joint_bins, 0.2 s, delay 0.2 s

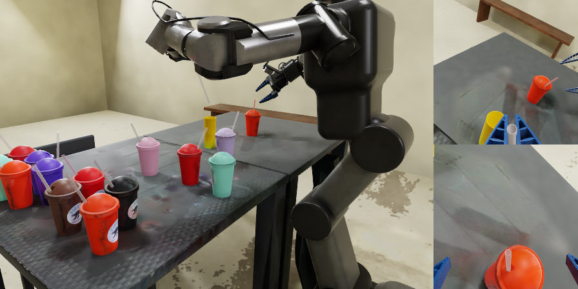R joints -8 -51 -12 -114 121 -62 51, 476 -318 226, 72 28 -64, 62 -67 41, 100. L joints -53 69 -29 -86 -47 -49 -51, 518 128 414, 43 -86 -29, -80 -51 31, 5. Camera -309 1040 459, 58 -75 -30, -79 -62 1

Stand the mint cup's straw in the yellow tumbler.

128 128 128 128 128 128 128 255 94 112 91 145 126 138 118 0
